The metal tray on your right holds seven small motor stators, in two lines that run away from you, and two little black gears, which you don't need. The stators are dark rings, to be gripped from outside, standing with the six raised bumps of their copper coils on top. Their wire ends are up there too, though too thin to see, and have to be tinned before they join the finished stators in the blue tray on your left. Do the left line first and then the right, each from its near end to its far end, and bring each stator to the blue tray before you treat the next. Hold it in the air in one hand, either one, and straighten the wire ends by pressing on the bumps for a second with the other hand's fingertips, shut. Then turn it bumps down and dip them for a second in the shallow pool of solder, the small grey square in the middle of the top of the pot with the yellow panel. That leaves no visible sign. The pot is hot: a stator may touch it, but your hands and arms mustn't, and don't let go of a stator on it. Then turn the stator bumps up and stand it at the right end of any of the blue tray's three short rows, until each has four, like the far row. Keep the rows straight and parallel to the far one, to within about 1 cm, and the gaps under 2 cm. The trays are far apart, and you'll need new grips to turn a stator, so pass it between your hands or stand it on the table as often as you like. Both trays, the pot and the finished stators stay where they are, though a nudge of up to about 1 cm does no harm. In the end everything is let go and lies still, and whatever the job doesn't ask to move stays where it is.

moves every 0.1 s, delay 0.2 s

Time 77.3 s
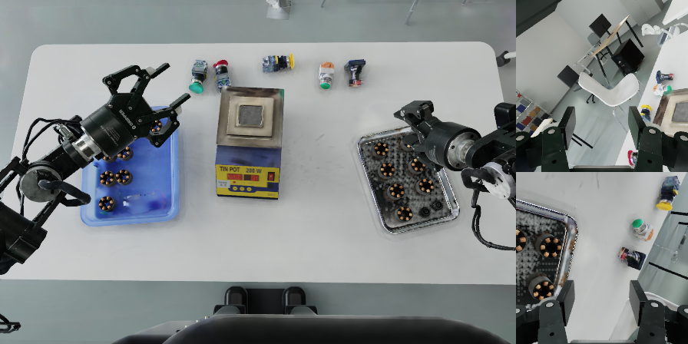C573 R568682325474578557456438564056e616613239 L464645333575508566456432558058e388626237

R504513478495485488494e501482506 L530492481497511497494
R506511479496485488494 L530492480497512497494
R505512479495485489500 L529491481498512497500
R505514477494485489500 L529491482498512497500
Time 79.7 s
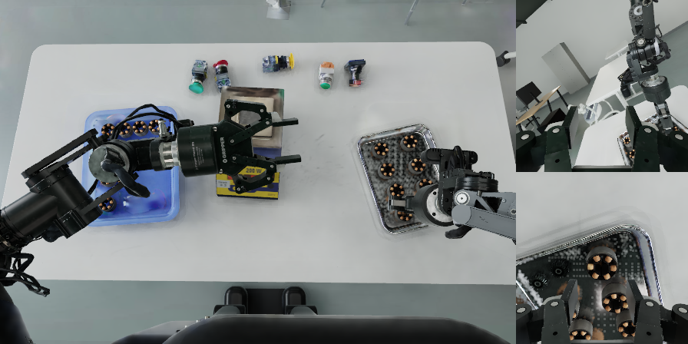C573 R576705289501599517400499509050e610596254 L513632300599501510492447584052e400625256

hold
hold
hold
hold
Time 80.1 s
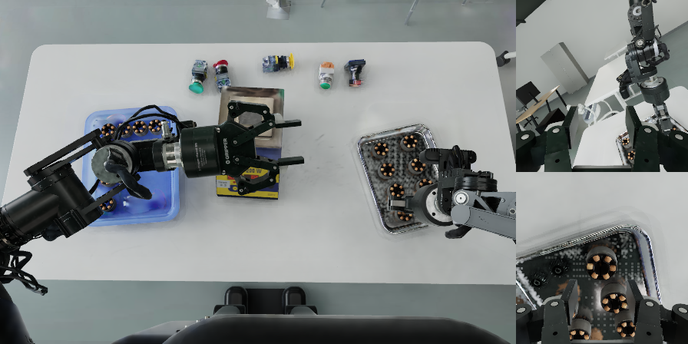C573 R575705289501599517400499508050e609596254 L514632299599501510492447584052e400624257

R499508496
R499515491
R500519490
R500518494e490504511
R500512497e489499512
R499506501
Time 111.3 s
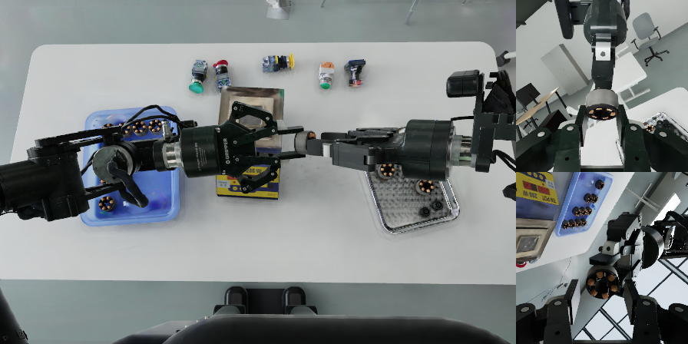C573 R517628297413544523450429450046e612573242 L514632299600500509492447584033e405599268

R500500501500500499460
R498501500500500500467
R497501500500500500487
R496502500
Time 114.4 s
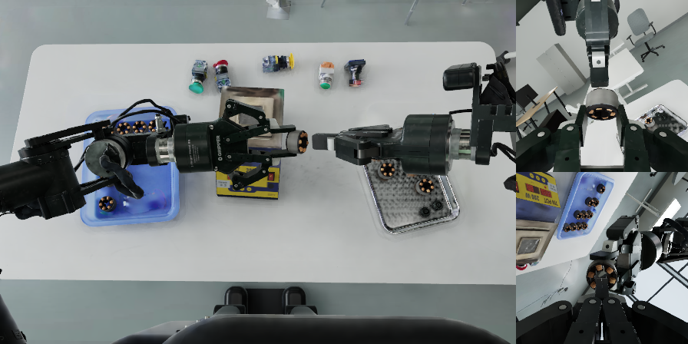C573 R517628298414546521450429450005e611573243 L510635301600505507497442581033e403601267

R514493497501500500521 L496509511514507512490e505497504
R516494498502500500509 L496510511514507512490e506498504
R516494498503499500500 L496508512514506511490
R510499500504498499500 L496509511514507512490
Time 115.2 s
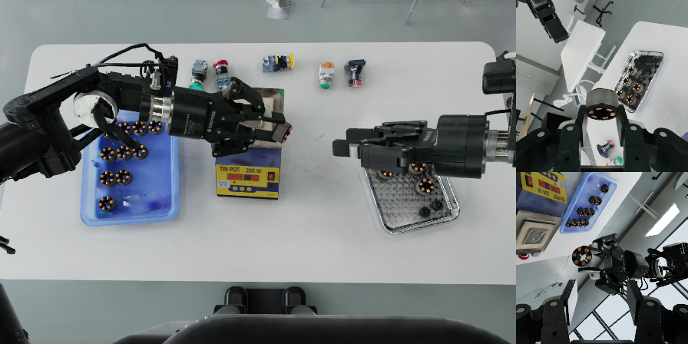C573 R525626297414545522451434443051e615574236 L505644310593538498534420550033e408595270

R494511501505497499500e501510507 L496508511514507511490e508496504
R494512501505498500500 L496509511514507511490
R494511501505497500500 L496508511514506511490
R494510500505497499500 L497508510514506512490
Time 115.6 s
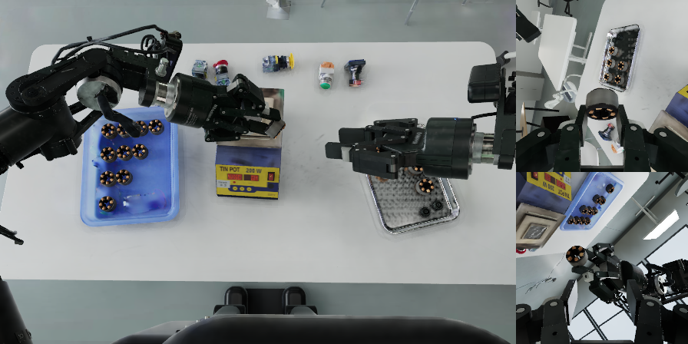C573 R522629298413544523453440435051e614576239 L503649314584554498552420529033e411592272

R494510501506497499500 L497507511514507512490
R494510501506497499500 L497508510513507511490
R494511501505497499500 L497508510513507511490
R494511501505497499500 L497509511514507512490
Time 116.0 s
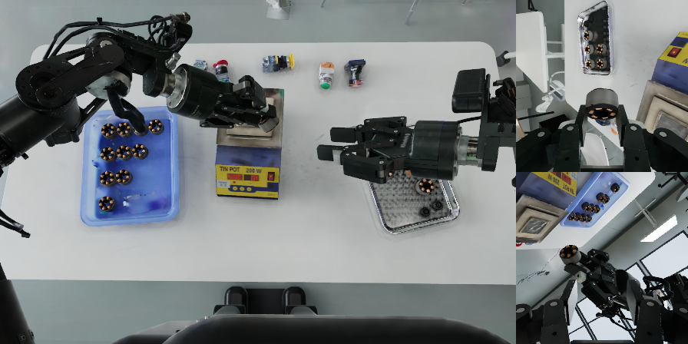C573 R520632299413543523455447428051e613577242 L500653319573568504568427507033e415590273

R494511501505497499500 L497508511514506512490
R495511501505498499500 L497509509513507511490
R495511501505498499500e500510506 L497509508513507512490
R494511501505497498500e499511506 L497509509514507512490
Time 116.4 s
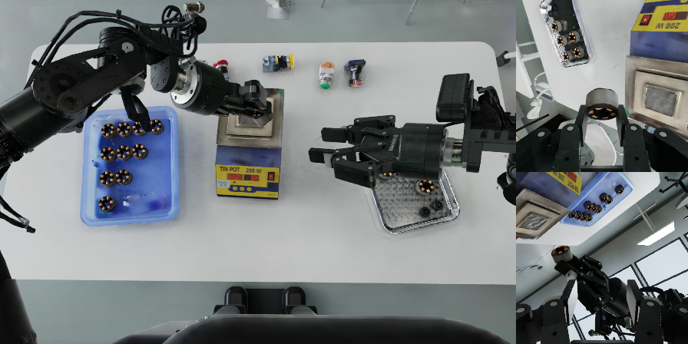C573 R517636300412542523457454422051e612579245 L498657324561578512579440486033e418588274

R494510502505497499500 L497509509514507512490
R494510502506497499500 L497510509513507511490
R494510502506498499500 L497510509513507512490
R495511502505498499500 L497510508513507512490
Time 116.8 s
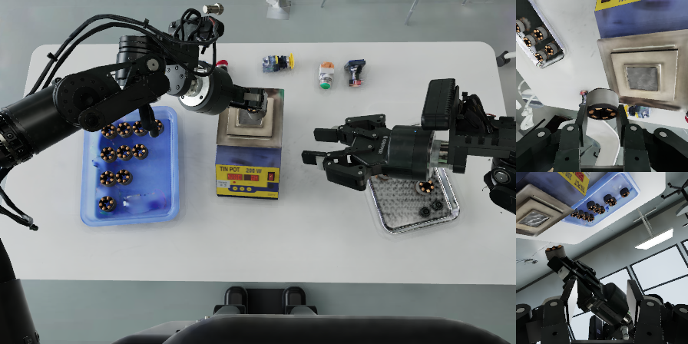C573 R515640300412541523460462417051e611582248 L495661329549584524586460468033e421586275

R495511502505497499500 L497509508513508512490
R495511502506497499500 L496513509513507512490
R494511501506497499500 L496516509514507512490
R496510501504498499500 L499523503508505508490
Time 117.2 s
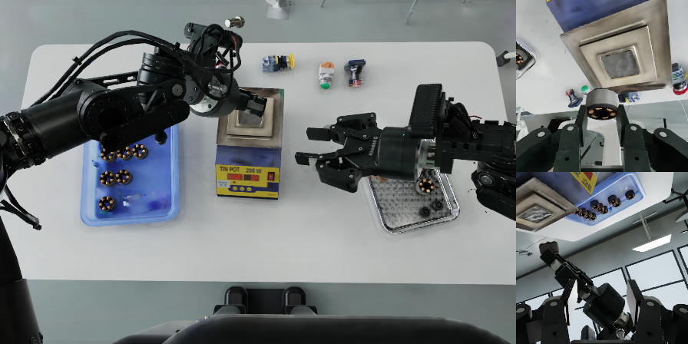C573 R513643302412540524463470412051e610584251 L493665334537585537587483454033e424586276

R497507500 L501526499503503504490
R498505501502499499500 L500524499
R499504500 L500519499501501501490
R500504500 L500515500
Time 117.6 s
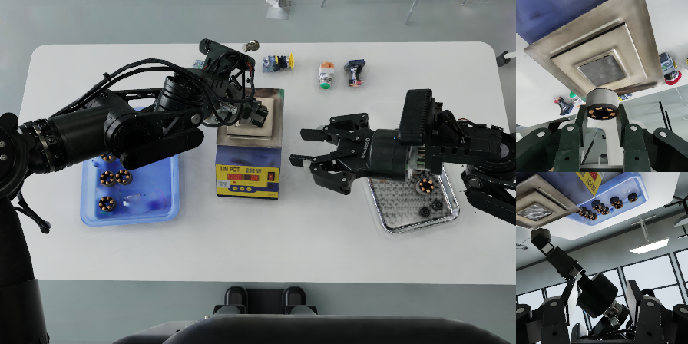C573 R511646302411539524465475410051e608586254 L492673337531584545585497447033e428589277

R500504500501500500500 L501513499
R500503501 L500510500501500501490
R500503500 L500508499
R500502500 L500507499
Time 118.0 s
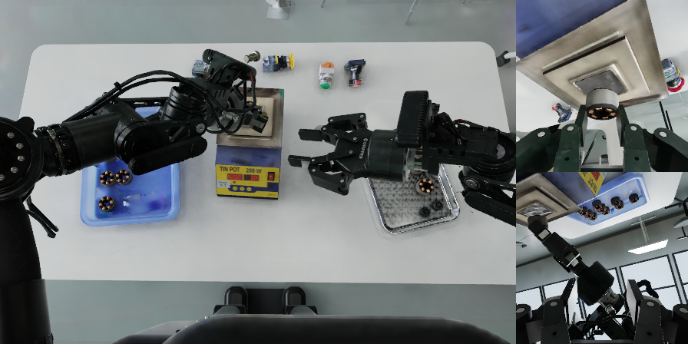C573 R510646302411539524466477409051e608587254 L492679337530584546585499447033e429592278

R500502500 L500508500
R500502500 L500507500
R501502500 L501505499
L501503499
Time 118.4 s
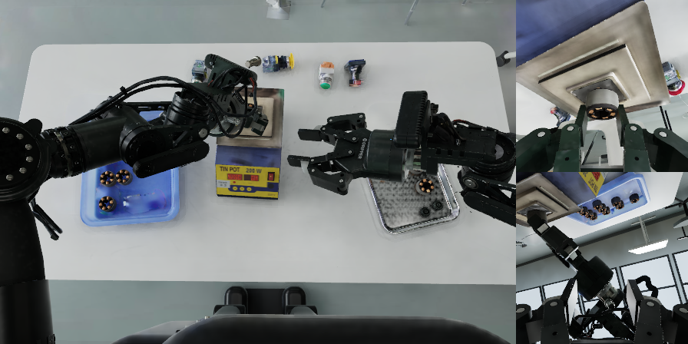C573 R510647302411539524466477409051e608587254 L492681337529584546585500447033e430594278

L501503500
L500502500
hold
hold
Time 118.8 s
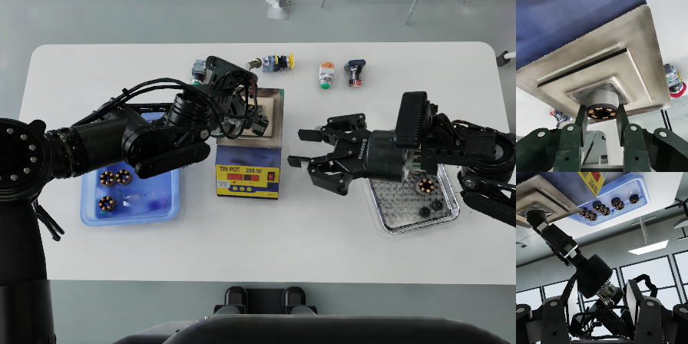C573 R510647302411539524465477409051e608587255 L492682337529584546585500447033e430594278

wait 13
R499500505501499499500 L500486497499499499490
R497501510 L501471496497498498490
R496500509 L502469499498499498490
R494500512502499501500 L502471494495496494490
R493501517503499500500 L501472486490492491490
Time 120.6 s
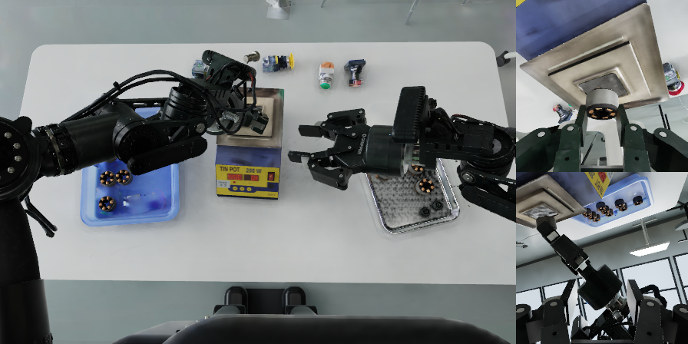C573 R510648305412540524465478409051e607587256 L492676335530584544585497448033e428591278

R493502520502498500500 L501468486490490489490
R492501521502498500500 L502468486490490489490
R493502520502499500500 L502470486490491490490e490479491
R493501517502499500500 L502470487490492490490e492477491
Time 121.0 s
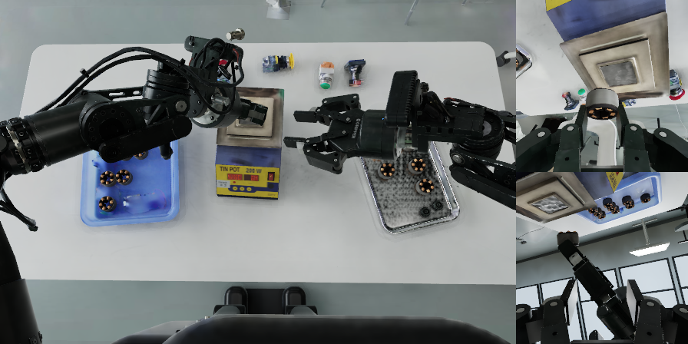C573 R509648313411539524467482407051e603589260 L493665330537586536589479460033e423585275

R482506513 L501474490492493492490
R470511509 L500480492494494494490
R464514505e478519516 L501489495497497497490
R465513506e477520515 L501495498
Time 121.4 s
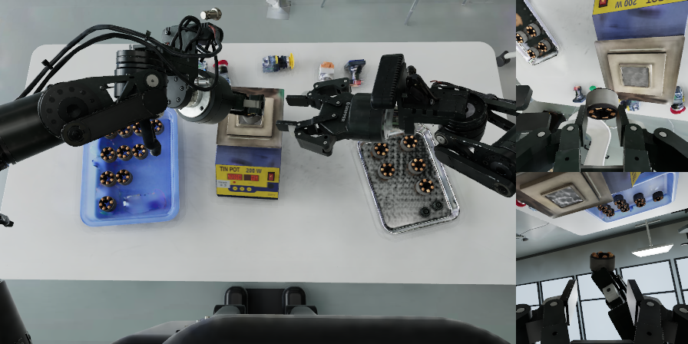C573 R504651320412539525467484407051e597592265 L493655324544585529589463475033e419578272

R475510503 L501498499e505489498
R484506501 L501498499e506488497
R492502500 L501497500
R496500500 L502498500
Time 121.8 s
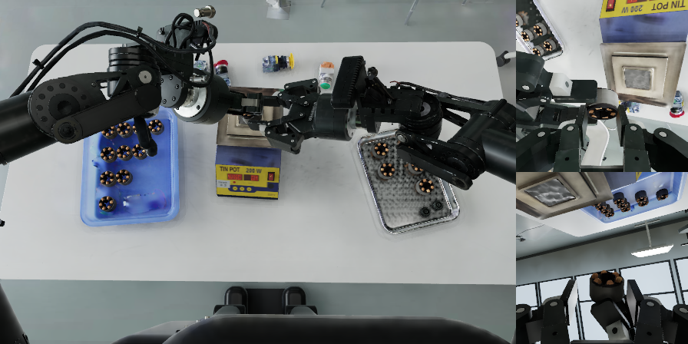C573 R493655322411539524467484407051e590598270 L493654323545585528589461477033e419576271

R498499500500500500471
R498499500500500500471
R498499499499499501482
R500499501500500500490 L501499499
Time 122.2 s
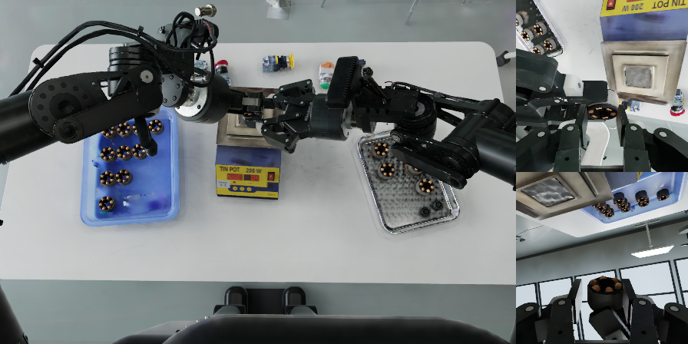C573 R492656322411539524468484407037e589598271 L493653324544585529589461477033e419575271

R500500501500500500490 L497491495500501500519
R500500501500500500490 L492481492500501500519
L486472491500500500514e489477483
R498500498 L482469493e488475480
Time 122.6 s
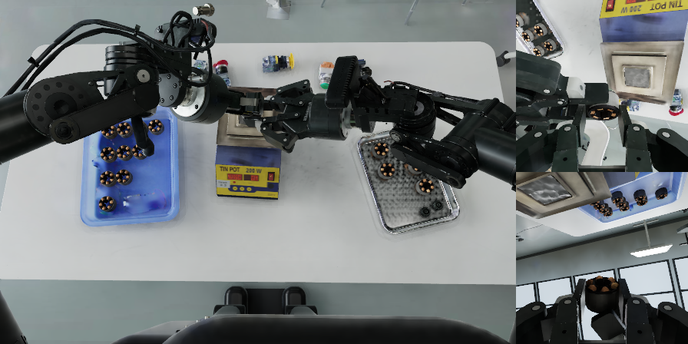C573 R492655322411539524468484407034e589599271 L492651322545585528589461476043e419573270

R499500498 L485474496
R499500498479509506490 L489482496503499500500
R500500499458518511490 L490488494503498499500
R500500499452521512490 L493495495503498499500
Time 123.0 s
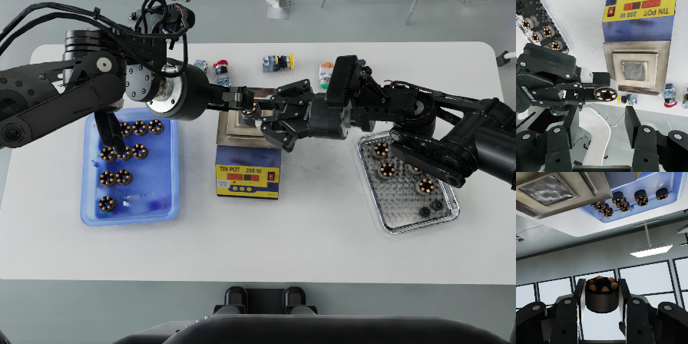C573 R491655322411539524466477409034e589599271 L488641319545585528589461476051e414565264

R501500501452521512490 L496501498503498500500e500491493
R500500499453520512490e506517495 L498505498503498500500e503491495
R501500500453521512490e506517495 L500504498504498500500
R501500500452521513490 L500505498503499500500
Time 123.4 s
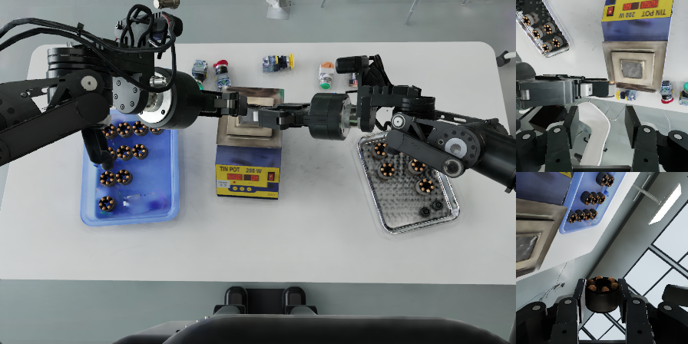C573 R491655322411539524454421459033e591603270 L486640317546583532589460477051e412563261

R500501499452521513490 L499505498503499500500
R500501500452521512490 L500507499503498499500
R500500498452520512490 L501510499503498499500
R500499499453520513490 L506519506
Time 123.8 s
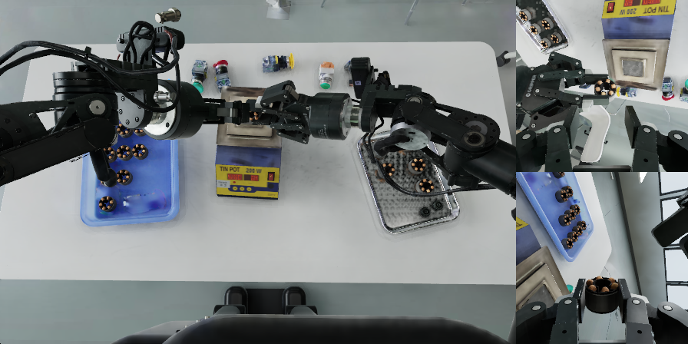C573 R492656323411539524471411537033e592608268 L487641316546581537589461476051e412563260

R500500499452521512490 L512527511
R500501499473512507490 L514532514
R499500499494502502490 L514532514
L510524510
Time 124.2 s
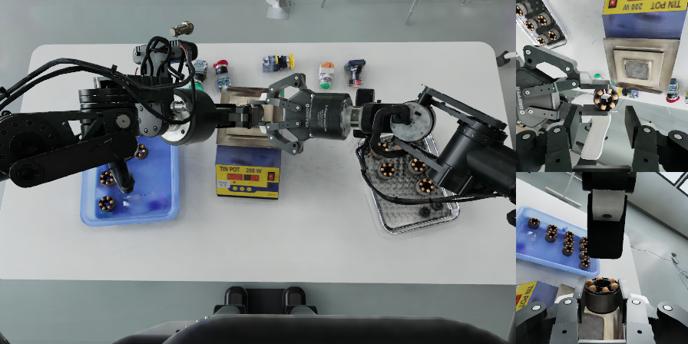C573 R492656322411539524503452588033e593610267 L491648319546579540589460476051e415566265

L506516507
R499498500 L502508505
R499498500 L499504503
L498501503500499501471
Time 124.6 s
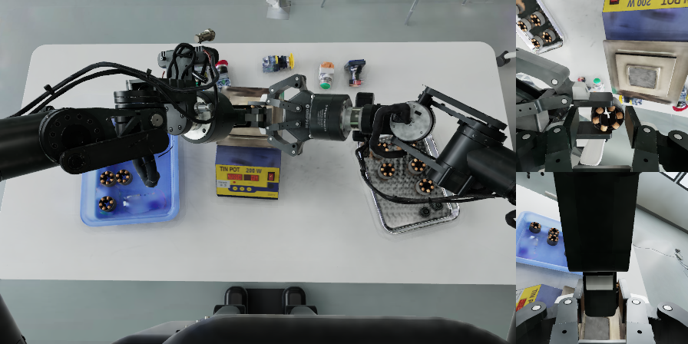C573 R492656322411539524504455589033e593611267 L495656322546580539589460476051e421571270

L498501503500499501471
L499500502500500500481
R499499499 L502499500500500499489
R513494496501499499517 L494494496499498499489
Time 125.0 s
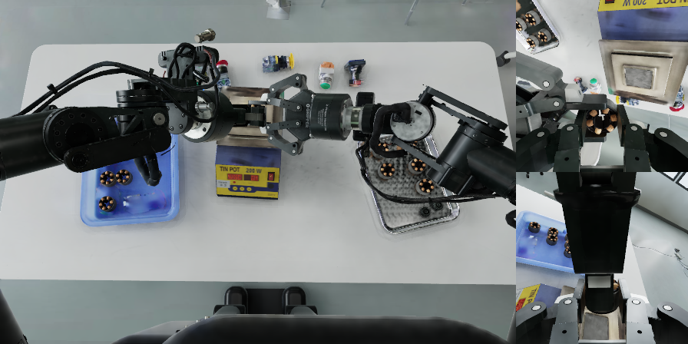C573 R492656322411539524504455589033e593611267 L494657323545580539589461477034e421571270

R527490492501498499517 L486489493498495499489
R536489494501499498512 L479487494498492500490
R523494497 L486491497499495500490
R521504499504496493500 L485504501497491500490
